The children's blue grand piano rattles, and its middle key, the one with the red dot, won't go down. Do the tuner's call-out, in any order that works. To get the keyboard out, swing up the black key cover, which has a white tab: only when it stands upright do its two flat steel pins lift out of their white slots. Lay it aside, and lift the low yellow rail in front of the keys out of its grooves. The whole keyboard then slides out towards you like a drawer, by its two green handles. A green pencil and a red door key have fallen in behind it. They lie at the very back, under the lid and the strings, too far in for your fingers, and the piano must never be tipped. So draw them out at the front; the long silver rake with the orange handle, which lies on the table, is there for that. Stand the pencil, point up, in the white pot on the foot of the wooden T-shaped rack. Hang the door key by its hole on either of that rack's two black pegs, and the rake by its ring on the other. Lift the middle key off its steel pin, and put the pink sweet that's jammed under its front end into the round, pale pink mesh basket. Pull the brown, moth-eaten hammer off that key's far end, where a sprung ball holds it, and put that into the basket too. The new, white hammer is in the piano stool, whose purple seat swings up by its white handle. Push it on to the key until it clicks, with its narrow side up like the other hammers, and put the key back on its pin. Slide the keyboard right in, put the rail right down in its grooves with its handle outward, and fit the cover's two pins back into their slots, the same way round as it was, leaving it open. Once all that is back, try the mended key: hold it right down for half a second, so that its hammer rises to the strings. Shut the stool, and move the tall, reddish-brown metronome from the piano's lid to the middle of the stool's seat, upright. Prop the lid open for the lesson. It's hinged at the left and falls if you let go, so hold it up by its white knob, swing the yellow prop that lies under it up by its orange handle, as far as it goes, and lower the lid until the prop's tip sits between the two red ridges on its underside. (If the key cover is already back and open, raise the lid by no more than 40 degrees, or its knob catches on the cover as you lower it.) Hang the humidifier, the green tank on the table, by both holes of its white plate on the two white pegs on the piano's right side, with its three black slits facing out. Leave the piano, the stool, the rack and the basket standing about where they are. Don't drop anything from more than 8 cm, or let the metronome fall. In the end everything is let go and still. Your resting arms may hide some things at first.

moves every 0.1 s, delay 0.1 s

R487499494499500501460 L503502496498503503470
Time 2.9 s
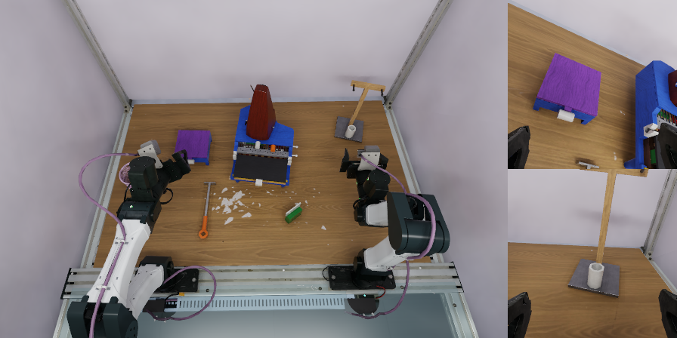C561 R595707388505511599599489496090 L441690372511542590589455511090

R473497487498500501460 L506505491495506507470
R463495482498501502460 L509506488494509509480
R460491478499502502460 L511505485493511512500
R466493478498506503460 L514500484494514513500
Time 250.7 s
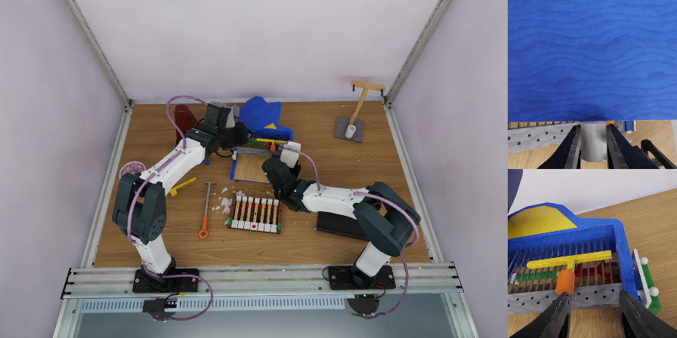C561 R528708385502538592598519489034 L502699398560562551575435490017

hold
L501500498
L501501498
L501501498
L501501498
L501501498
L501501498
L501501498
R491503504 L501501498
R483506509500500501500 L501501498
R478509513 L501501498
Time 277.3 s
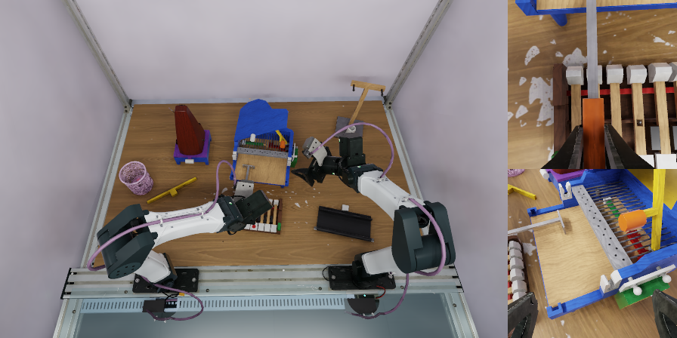C561 R540707376424552539546499589080 L495727345503584554599505487014

R499501499 L506494503501500496490
L503496502
L501498501
hold
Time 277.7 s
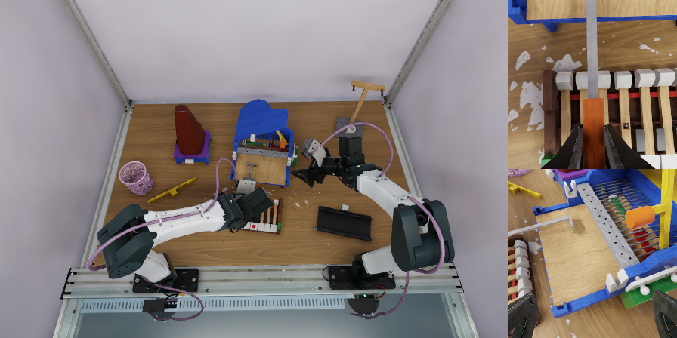C561 R539708375423552537544502590080 L497725346507584554599501486014

hold
hold
hold
L498500500
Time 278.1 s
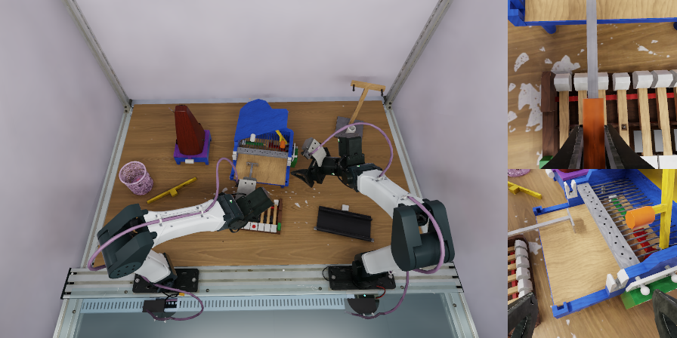C561 R539708375423552536544502590080 L498725346508584554599500486014

L498500500
L498500500
L498500500
L497500500
L497500500
L497501500
L498502499
L498503499
L498502499
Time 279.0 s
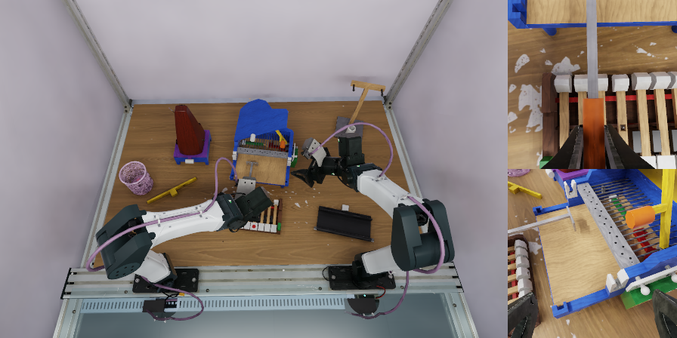C561 R539708375423552536544502590080 L498724346508583555599499486014

L499502500
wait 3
L501503504
L502506508500499501490
L503507514
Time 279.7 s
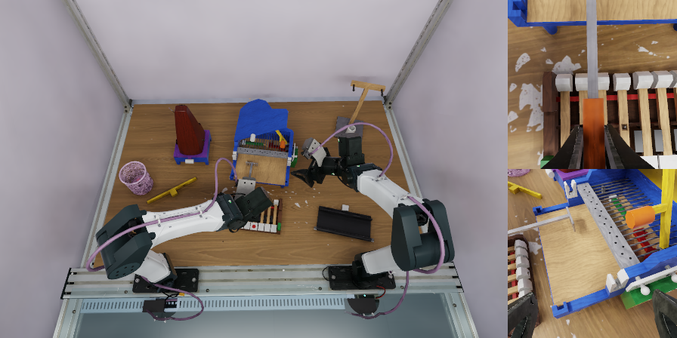C561 R539708375423552536544502590080 L497724346508583555599499486014

L504509518
L506506521501500500490
L510501524
L512498525502501498490
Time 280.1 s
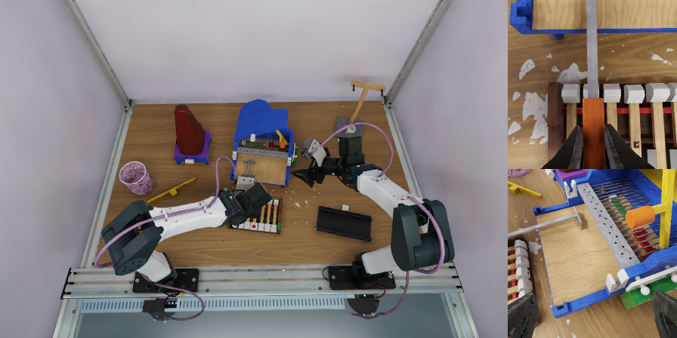C561 R539708375423552536544502590080 L496727350505584555599502489014

L514497524
L514496519501502498490
L514495516501502497490
L513493514501502497490
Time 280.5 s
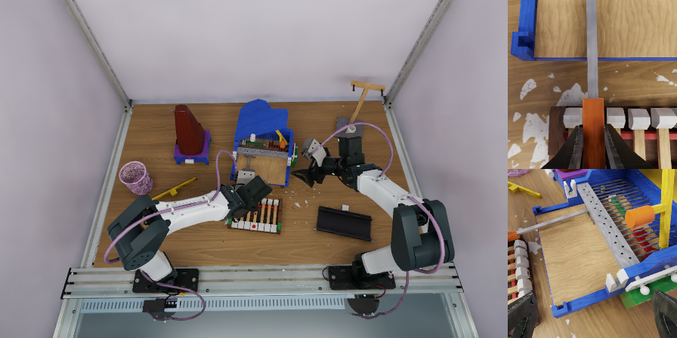C561 R539708375423552537544502590080 L496728356503583556599503490014

L514493514501502496490
L514492514501502496490
L514492514501502496490
L514493514500502496490
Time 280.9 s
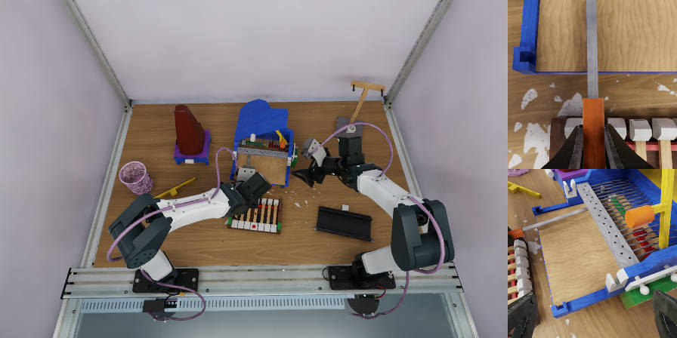C561 R539708375423553537544502590080 L496728359503582557599503489014

L515493513500502496490
L514494510500502496490
L514495506500503496490
L513495504499503496490
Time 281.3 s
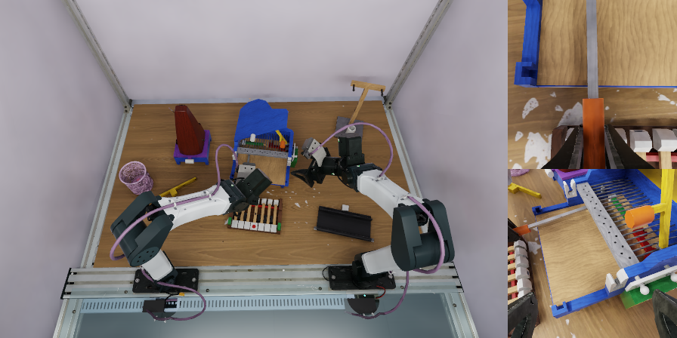C561 R539708375423553537544502590080 L496727361503581558599503490014

L513495504499502496490
L513495504499502496490
L511496504499502497490
L507498502
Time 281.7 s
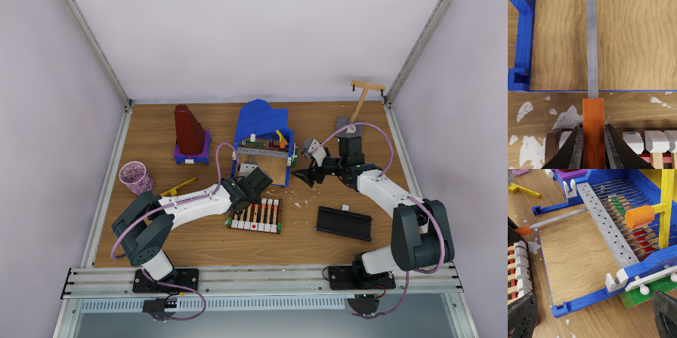C561 R539708375423553537544502590080 L499726362506581558599501488014

L503500501
hold
hold
hold
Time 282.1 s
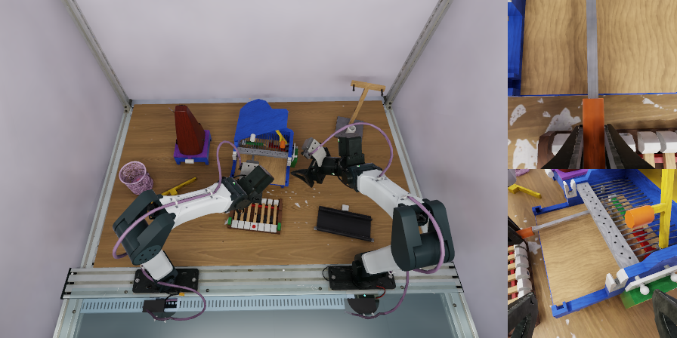C561 R539708375423553537544502590080 L500726362507582557599500487014

hold
L499499500
L499498501501500500490
L499498501
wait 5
L500498504
L501498507
L502498510
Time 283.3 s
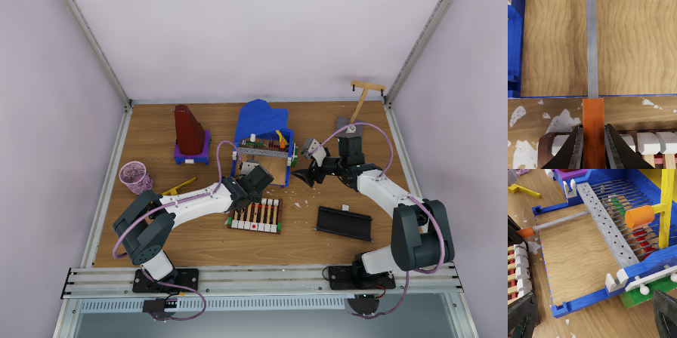C561 R539708375423553537544502590080 L500726363508582557599500487014

L503498512
L504501512501500501490
L504501512
L503501513
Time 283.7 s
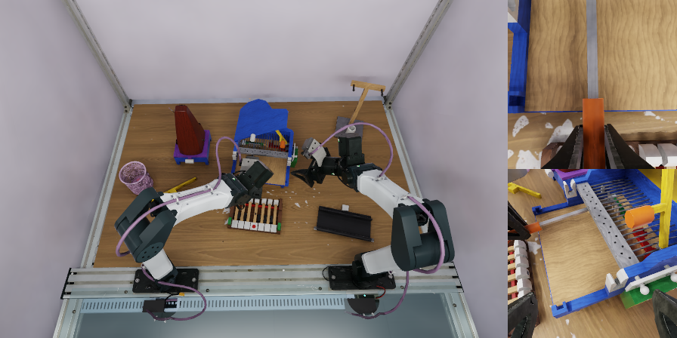C561 R539708375423553537544502590080 L500725366507581558599500487014

L501501514
L499501515
L500501514
L501501514
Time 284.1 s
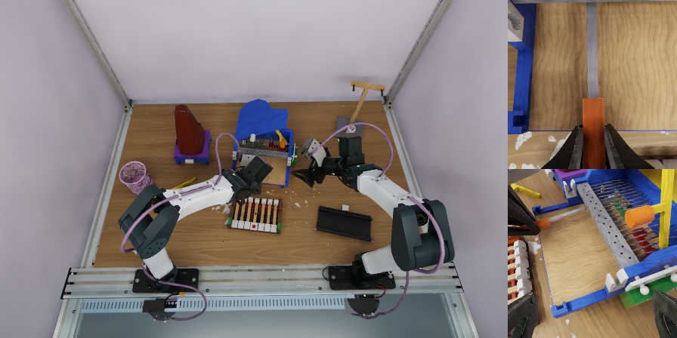C561 R539708375423553537544502590080 L499725370506581559599501488014

L502501513
L503501509
L504502508
L505503507
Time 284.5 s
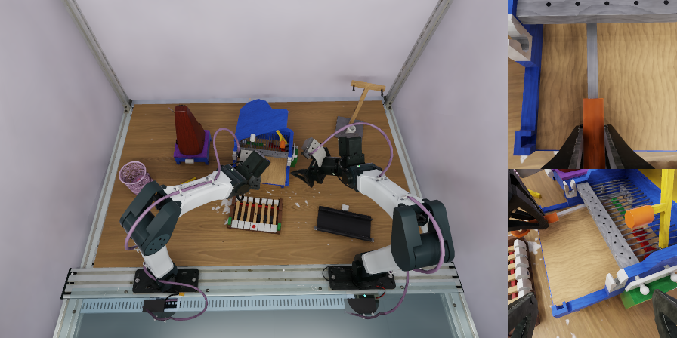C561 R539708375423553537544502590080 L498725374506581559599502488014

L505503506
L505503504
L504505501498501499490
L504508500496501499490
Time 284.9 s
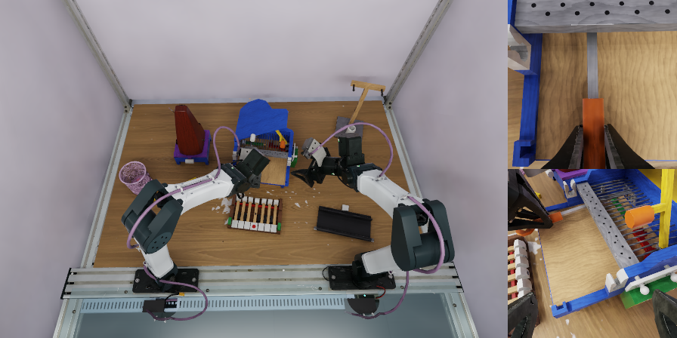C561 R539708375423553537544502590080 L498725376506581559599502488014

L504511500495501500490
L503510499495501500490
L503509498496501500490
L501507496497501500490
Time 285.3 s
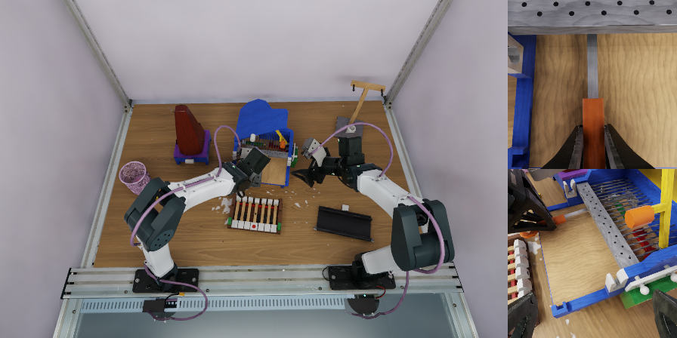C561 R539708375423553537544502590080 L499726376507582558599501488014

L501505497497501500490
L501505497
L501505497
L500505497
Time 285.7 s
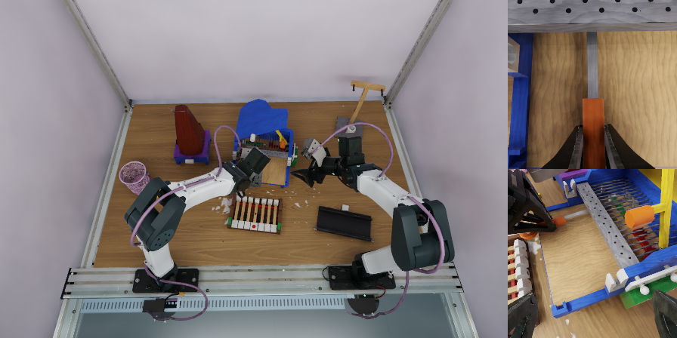C561 R539708375423553537544502590080 L499727376507582557599500488014

L500504497
L499503498
L499502498
hold
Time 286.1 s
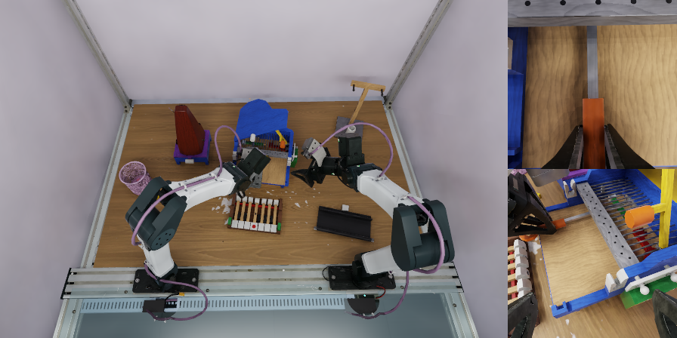C561 R539708375423553537544502590080 L500728376508583556599500487014

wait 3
L498498495
L497496490499500500490
L496496484
L495496479
L493497475
